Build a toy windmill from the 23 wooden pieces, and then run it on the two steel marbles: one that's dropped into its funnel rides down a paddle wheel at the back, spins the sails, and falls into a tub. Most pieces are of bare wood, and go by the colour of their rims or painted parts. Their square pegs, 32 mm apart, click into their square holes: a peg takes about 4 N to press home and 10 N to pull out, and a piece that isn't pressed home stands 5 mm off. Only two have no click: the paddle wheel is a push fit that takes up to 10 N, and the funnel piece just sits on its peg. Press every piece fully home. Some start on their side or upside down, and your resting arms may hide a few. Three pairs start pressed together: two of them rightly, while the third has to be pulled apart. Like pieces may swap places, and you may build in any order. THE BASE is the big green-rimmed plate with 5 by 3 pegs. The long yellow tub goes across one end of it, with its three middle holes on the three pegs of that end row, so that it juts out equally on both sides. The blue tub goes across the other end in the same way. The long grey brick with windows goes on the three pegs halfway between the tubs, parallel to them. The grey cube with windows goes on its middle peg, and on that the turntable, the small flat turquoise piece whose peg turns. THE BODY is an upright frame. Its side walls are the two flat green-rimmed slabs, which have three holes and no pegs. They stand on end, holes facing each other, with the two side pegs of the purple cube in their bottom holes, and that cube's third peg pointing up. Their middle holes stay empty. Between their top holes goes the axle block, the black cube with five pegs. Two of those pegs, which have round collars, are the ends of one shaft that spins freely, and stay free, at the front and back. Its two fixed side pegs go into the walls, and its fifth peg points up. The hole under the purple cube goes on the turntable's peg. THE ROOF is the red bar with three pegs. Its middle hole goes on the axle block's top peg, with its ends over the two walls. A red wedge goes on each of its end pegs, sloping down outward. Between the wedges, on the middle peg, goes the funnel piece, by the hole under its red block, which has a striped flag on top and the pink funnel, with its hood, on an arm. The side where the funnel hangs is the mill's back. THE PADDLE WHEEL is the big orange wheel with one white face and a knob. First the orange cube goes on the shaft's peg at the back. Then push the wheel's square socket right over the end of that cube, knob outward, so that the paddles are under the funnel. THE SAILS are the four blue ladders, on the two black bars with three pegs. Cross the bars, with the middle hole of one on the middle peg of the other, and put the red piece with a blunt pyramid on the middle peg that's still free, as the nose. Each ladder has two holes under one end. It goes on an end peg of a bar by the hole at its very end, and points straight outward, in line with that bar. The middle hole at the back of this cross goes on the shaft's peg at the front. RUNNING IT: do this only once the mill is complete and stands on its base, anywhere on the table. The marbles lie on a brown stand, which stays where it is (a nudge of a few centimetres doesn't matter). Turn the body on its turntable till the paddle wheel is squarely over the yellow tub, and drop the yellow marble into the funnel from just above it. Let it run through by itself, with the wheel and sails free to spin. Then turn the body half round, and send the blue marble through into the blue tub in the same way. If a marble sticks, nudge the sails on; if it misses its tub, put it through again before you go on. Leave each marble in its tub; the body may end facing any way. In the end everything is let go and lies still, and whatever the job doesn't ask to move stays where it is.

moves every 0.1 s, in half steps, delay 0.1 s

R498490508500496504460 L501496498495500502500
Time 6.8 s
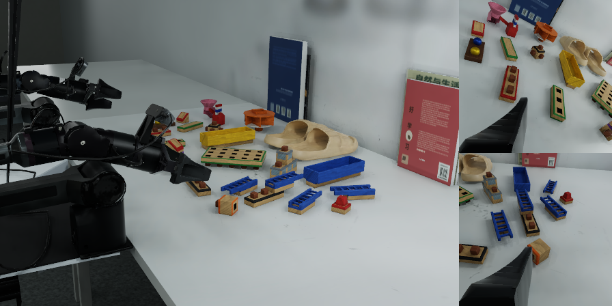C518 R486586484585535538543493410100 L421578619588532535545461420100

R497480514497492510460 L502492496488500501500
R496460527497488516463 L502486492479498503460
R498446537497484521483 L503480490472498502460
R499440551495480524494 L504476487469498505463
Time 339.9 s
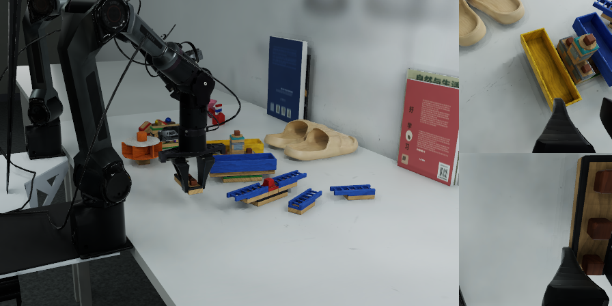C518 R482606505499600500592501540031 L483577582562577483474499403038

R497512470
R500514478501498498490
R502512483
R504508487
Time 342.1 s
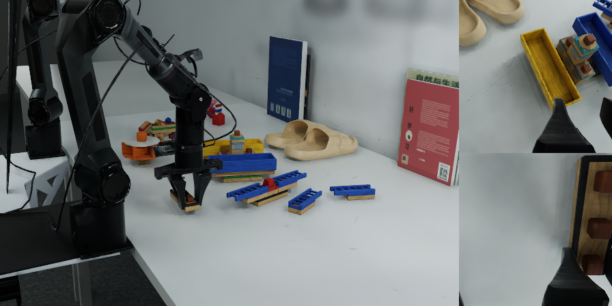C518 R481612499499600500591501541031 L483577582562577483474499403038

R503512504
R501510503
R501508503
R501504503
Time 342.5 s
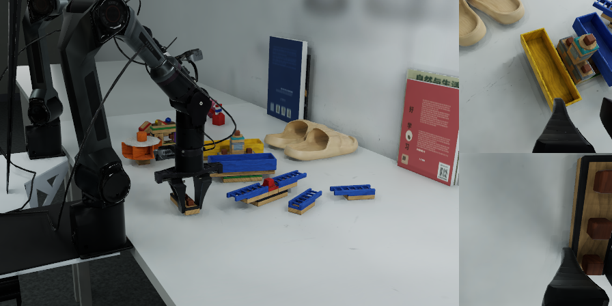C518 R481614499499600500591501541031 L483577582562577483474499403038

hold
hold
hold
R501500503500500500514
R501502503500502500509
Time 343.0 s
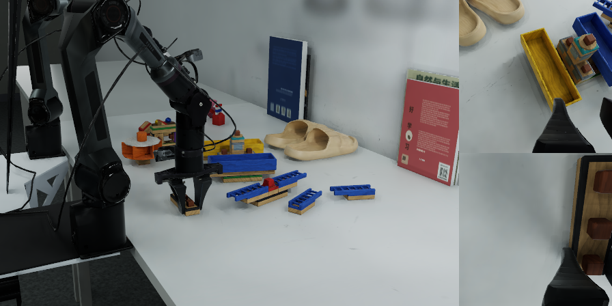C518 R481614499499600500591501542032 L483577582562577483474499403038

R501502503500502500507
R499500502
hold
hold
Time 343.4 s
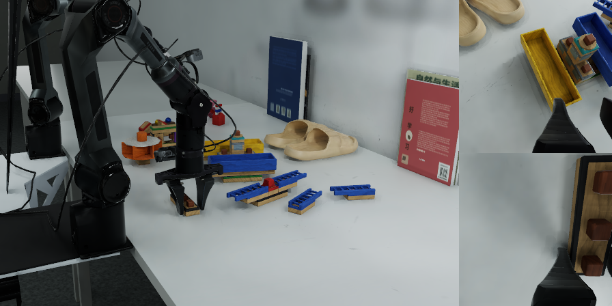C518 R481614500499600500591501541040 L483577582562577483474499403038

hold
hold
R500482500
R500464500
R513450506500508500500
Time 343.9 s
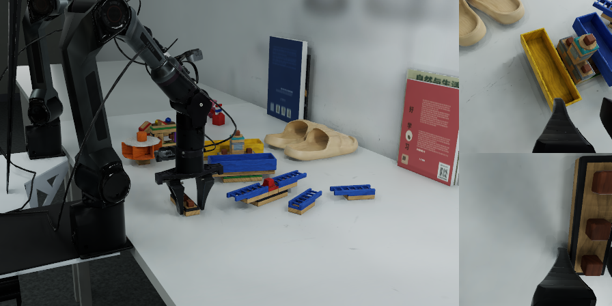C518 R481613500499600500591501541040 L483577582562577483474499403038

R523444511501516498500
R539448517501530498500
R550454520501540498500
R556462521501546498509
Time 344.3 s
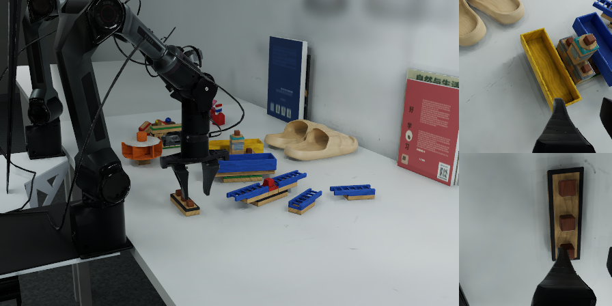C518 R486605503500600502596500528040 L483577582562577483474499403038

R558470522500548500509
R559474520499550502505
R559476520500550500500
R559480520500550500500
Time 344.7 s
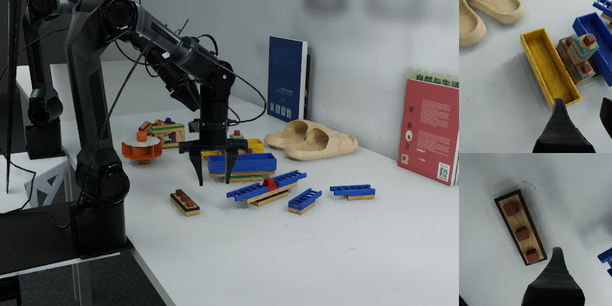C518 R495601507501600502600499500048 L483577582562577483474499403038

R559482520500548500500
R561486521500548500500
R559486520500550500500
R559486520500550500500
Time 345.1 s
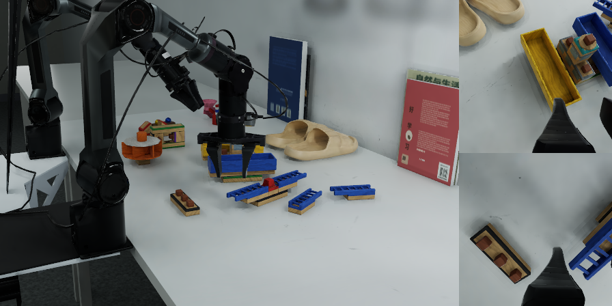C518 R504599511501600503596500473048 L483577582562577483474499403038

R560484518500550500500
R563484518500550500500
R563482518500550500500
R559482516500546500500
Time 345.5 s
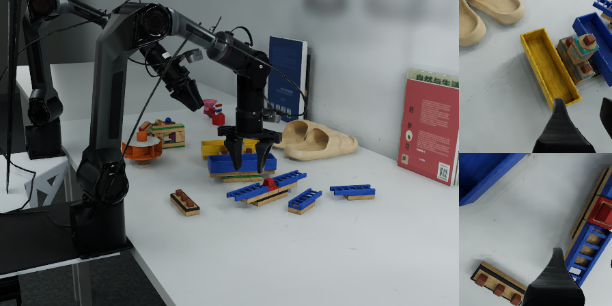C518 R512597515502600504586501450048 L483577582562577483474499403038

R552484512500540500500
R541488507498532499500
R533498501497526501500
R526506497496522500500
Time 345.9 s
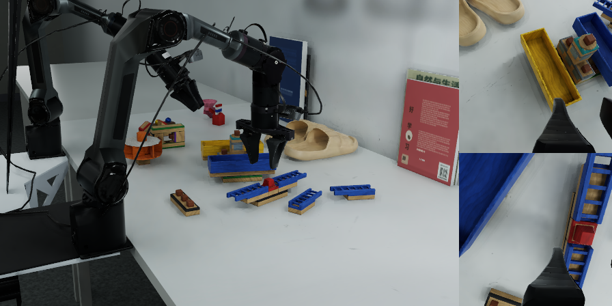C518 R520596519502600505572502431048 L483577582562577483474499403038

R521510495496518500500
R516506495496512500500
R512506493496506500500
R509506491
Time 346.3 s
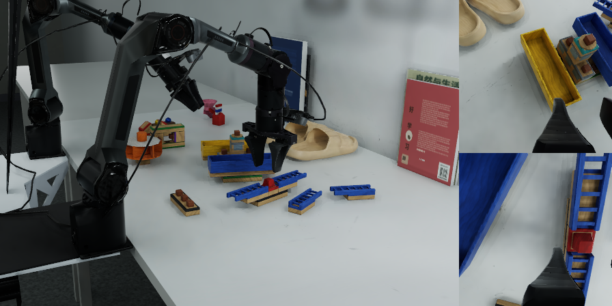C518 R521598519500600504567503425048 L483577582562577483474499403038

R505510489
R506510487
R504508487
R507504490
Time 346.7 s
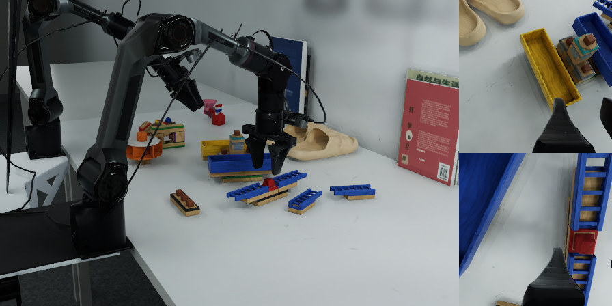C518 R520600519499600503566503425048 L483577582562577483474499403038

R509502491
R509502491
R506502492
R504500496
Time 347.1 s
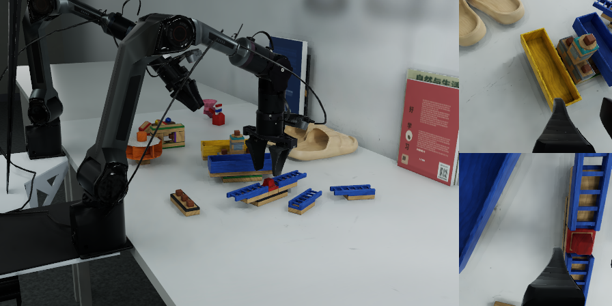C518 R521600518500600502566502425048 L483577582562577483474499403038

hold
hold
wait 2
R500518500
R501532498
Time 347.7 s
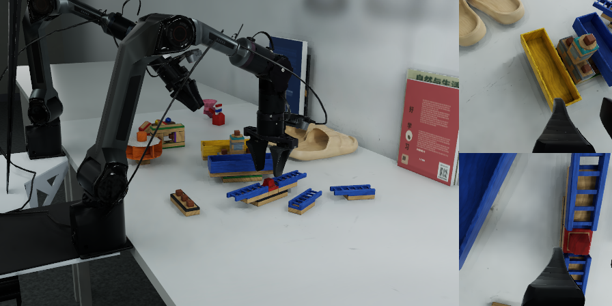C518 R521601518501600502566501425048 L483577582562577483474499403038

R501538498
R503536499
R502530501
R502524501
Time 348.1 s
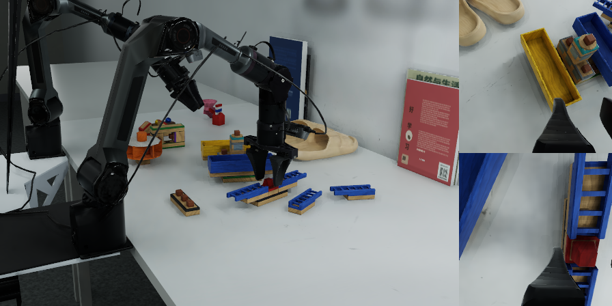C518 R522607517500600501566501425048 L483577582562577483474499403038

R499520502
R499518502
R499518502
R499516502
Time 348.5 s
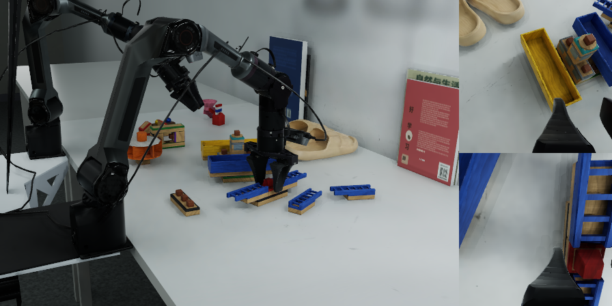C518 R522610517501600502565501424048 L483577582562577483474499403038

R497512501
R497510501
R497508501
R497506501
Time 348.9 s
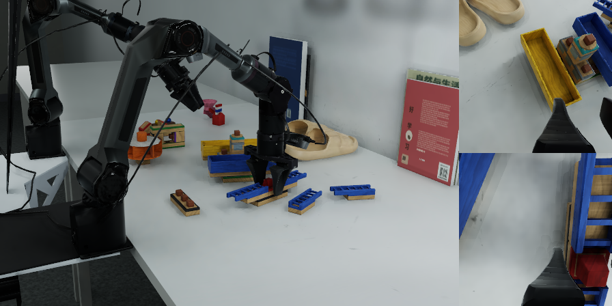C518 R522611517501600502565501424048 L483577582562577483474499403038

R497502501499498502460
R499502502499498502460
R499500502499498502466
R499500502499500502470
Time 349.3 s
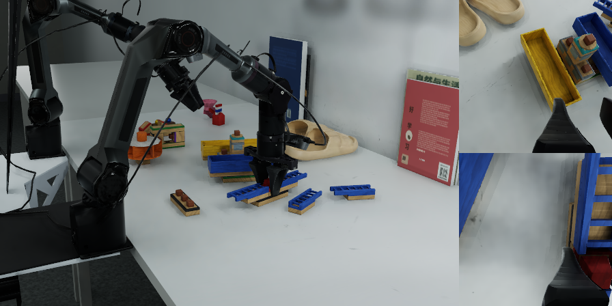C518 R522612517501600501565501424031 L483577582562577483474499403038

R499500502499500502470
R499500502500500500470
hold
hold
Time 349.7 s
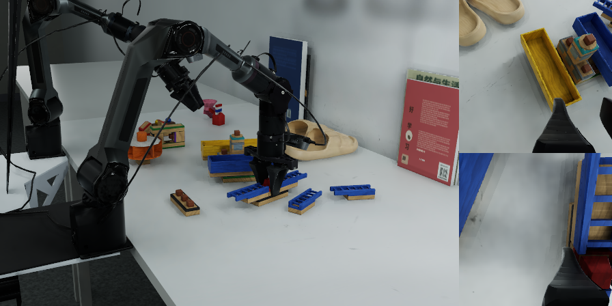C518 R522611517500600501565501424031 L483577582562577483474499403038

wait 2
R496486500
R494470499
R478452496500504500490
R463436493501508498490
R440424486502512496490
R418422480501516498490
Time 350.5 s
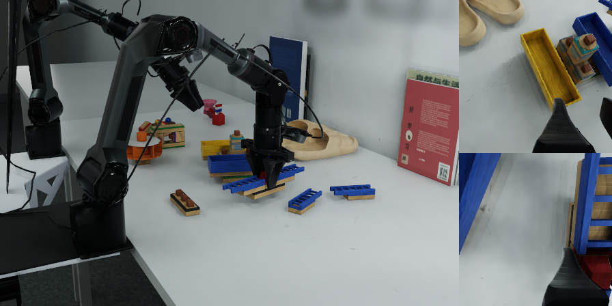C518 R518606516500600501564501423031 L483577582562577483474499403038

R409440477500518500490
R409458477500518500490
R417472479500516500490
R418482477501516498490
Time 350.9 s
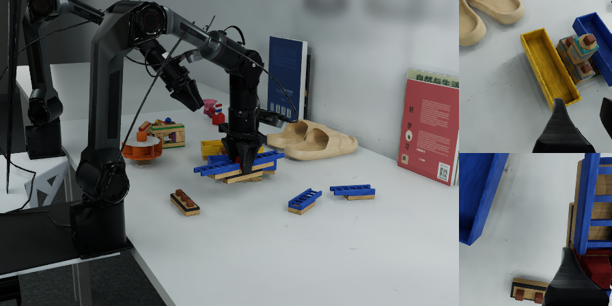C518 R504597513500600501557501418031 L483577582562577483474499403038

R416488476501516498490
R420494476501516498490
R424498478502516496490
R431500482503516495490
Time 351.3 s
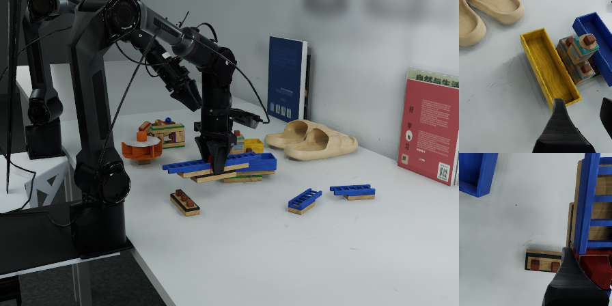C518 R488596509499600499549500413031 L483577582562577483474499403038

R440500486503514495490
R454498489503512495490
R468504493504510496490
R478510494504508497490
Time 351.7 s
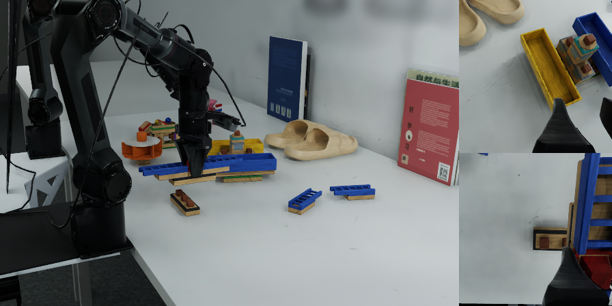C518 R478597506500600499543499410031 L483577582562577483474499403038

R484514497504506497490
R486512497504504497490
R489510499504502496490
R494510499504502496490
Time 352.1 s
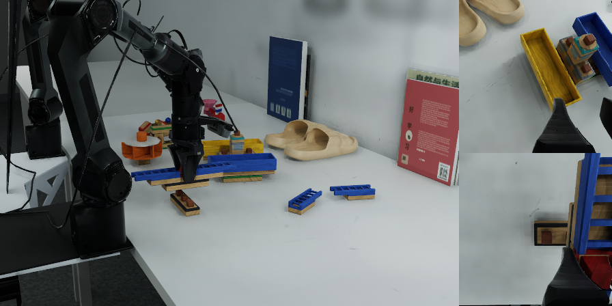C518 R476600505499600499541499409031 L483577582562577483474499403038

R499510502
R502512501
R502508501
R502504501
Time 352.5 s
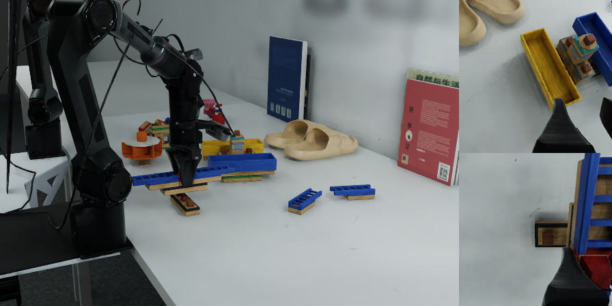C518 R475602505500600500541500409031 L483577582562577483474499403038

hold
hold
hold
R502504501
R501506503
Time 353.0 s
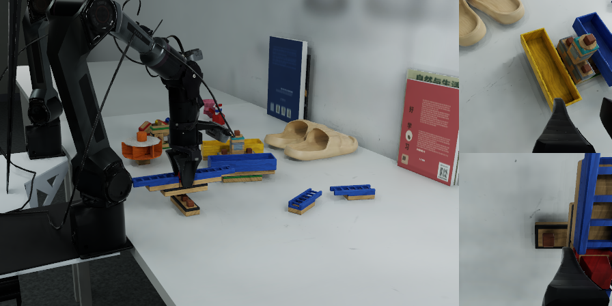C518 R476602505501600500541500409031 L483577582562577483474499403038

R501508503
R499508502
R500508500
R500506500
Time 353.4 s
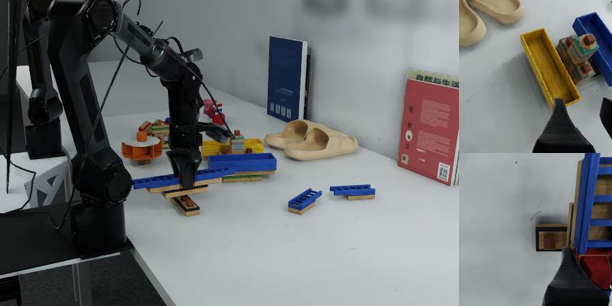C518 R476603506501600501541500409031 L483577582562577483474499403038

R500504500
hold
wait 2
R498504499
R498504499
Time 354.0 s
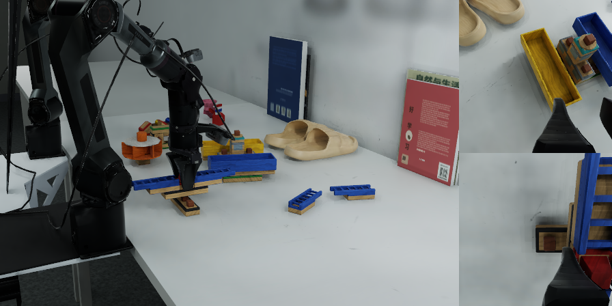C518 R476604506501600501541500409031 L483577582562577483474499403038

R498506499
R500506500
R500506500
R500506500
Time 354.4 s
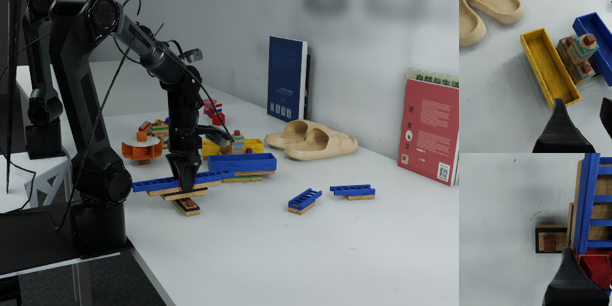C518 R475605505501600501541500409031 L483577582562577483474499403038

R500506500
R500506500
R499510497499500502490
R496514496498500504490
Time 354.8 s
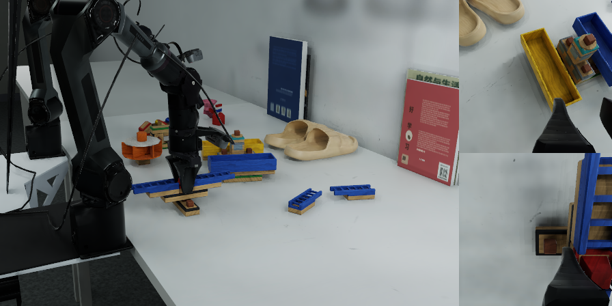C518 R475606505501600501541500409031 L483577582562577483474499403038

R493520492497500505490
R492522489496500504490
R490522488495500506490
R490518488495500506490
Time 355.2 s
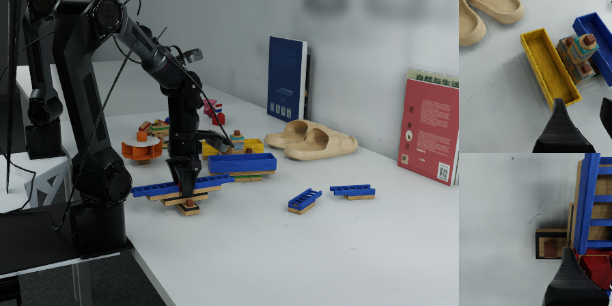C518 R475607505501600500541500409031 L483577582562577483474499403038

R489516490496500504490
R495506497499500502490
R501498503503500499490
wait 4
R501500503502500501514
R501500503502500501509
R501500503502500501507
hold
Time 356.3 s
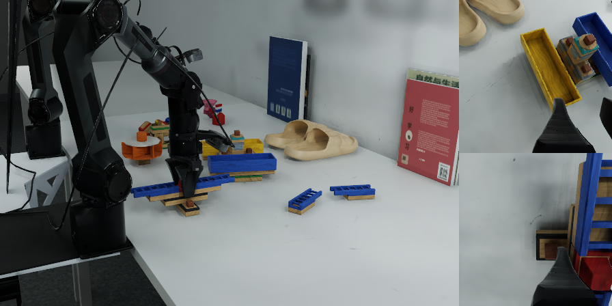C518 R476608506502600501542500409040 L483577582562577483474499403038

hold
hold
hold
hold
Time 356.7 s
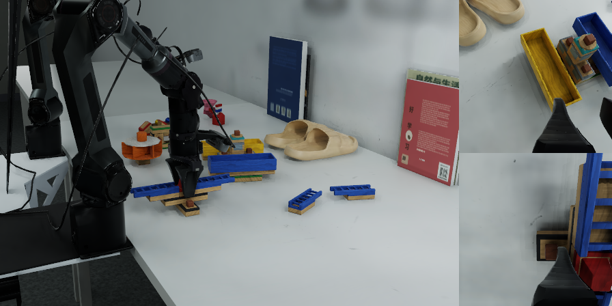C518 R476608506501600502541501409040 L483577582562577483474499403038

R498482499
R498464499
R508436502
R518418504501496498500
R545434504500490496500
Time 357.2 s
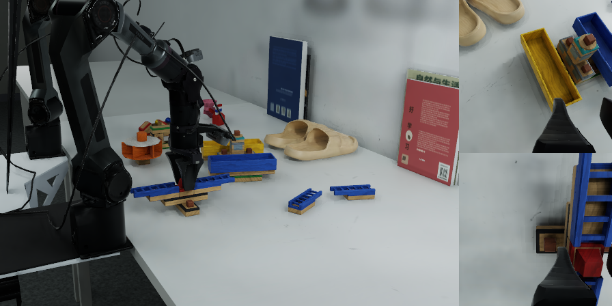C518 R477600506501600501542500409040 L483577582562577483474499403038

R568456502500484496500
R584474501500480496500
R560488501499484497500
R561492503500484496509
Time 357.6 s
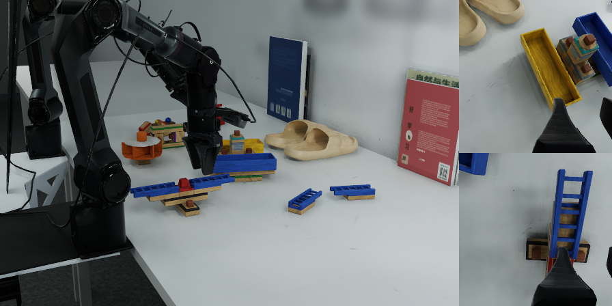C518 R488595506503600502549500413040 L483577582562577483474499403038

R568494502500484496509
R586494502500480496505
R565494503502484496500
R565494503502484496500
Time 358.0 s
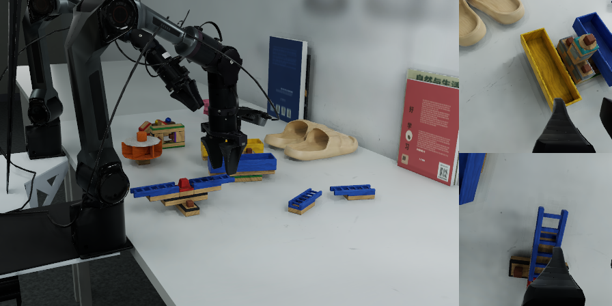C518 R500595506504600502557499418048 L483577582562577483474499403038

R572494502502484496500
R586494502500480496500
R564494502499486497500
R562494501499486497500
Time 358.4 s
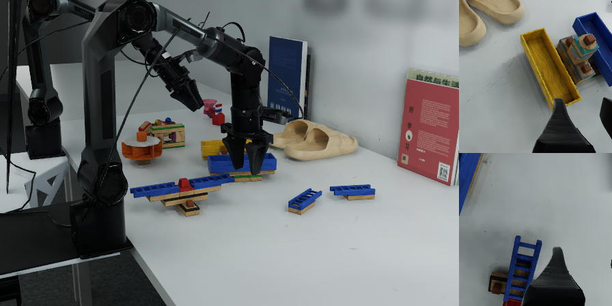C518 R512595506506600502564498423048 L483577582562577483474499403038

R570496499501484498500
R585496500502480496500
R563496500502484496500
R563494500500484496500
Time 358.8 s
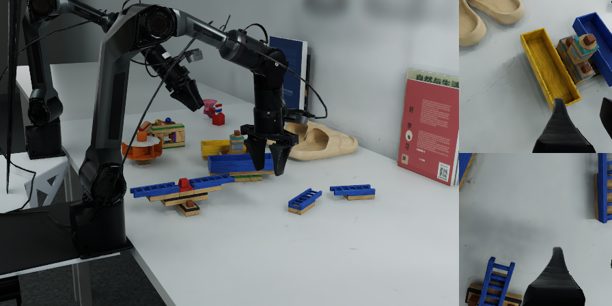C518 R522596506506600503569498428048 L483577582562577483474499403038

R564494501499484497500
R572494500501484498500
R563496500501486498500
R545506495500488500500
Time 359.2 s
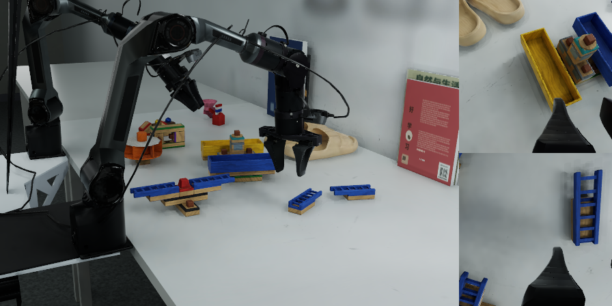C518 R535596505507600504575497434048 L483577582562577483474499403038

R529512494498490504500
R521516495497492505500
R518512495497492505500
R513506497499494502500
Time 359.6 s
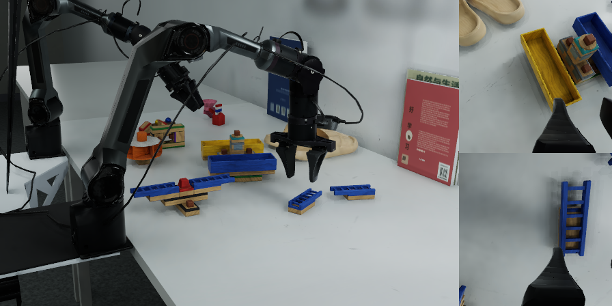C518 R539599504504600503579498438048 L483577582562577483474499403038

R505504498501496503500
R498506499501498503500
R494508499500500504500
R492508498497500505500
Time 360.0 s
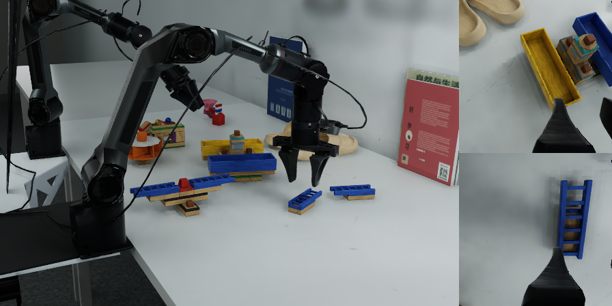C518 R539601504502600503580500440048 L483577582562577483474499403038

R492508498
R494504499
R496500500
hold
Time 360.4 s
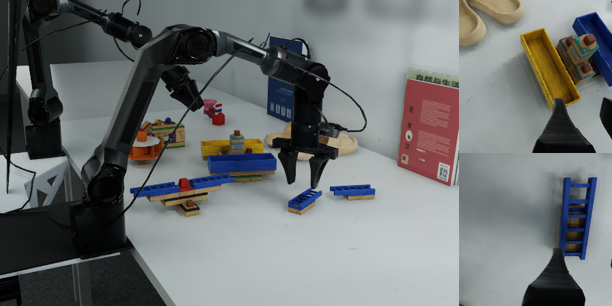C518 R538602504501600502580501440048 L483577582562577483474499403038

hold
hold
hold
hold
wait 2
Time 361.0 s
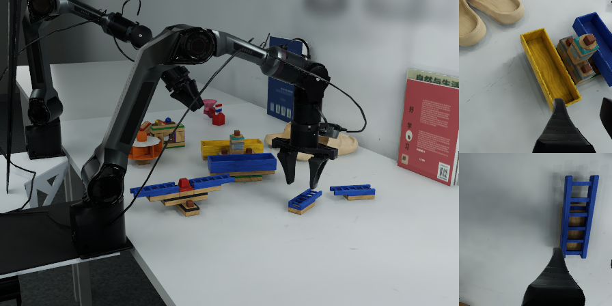C518 R538602503500600502580501440048 L483577582562577483474499403038

R498518499
R498532499
R498538499
R504536502
R505532503
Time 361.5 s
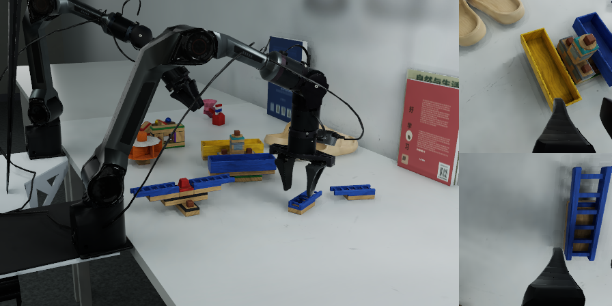C518 R536606503498600501580502440048 L483577582562577483474499403038

R507528504
R505522503
R505520503
R505520503
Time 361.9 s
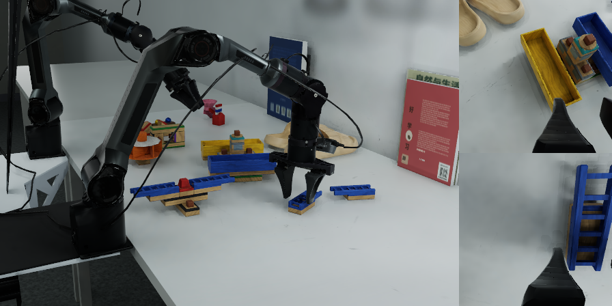C518 R536610503498600501580502439048 L483577582562577483474499403038

R505518503
R505516503
R505514503
R505510503
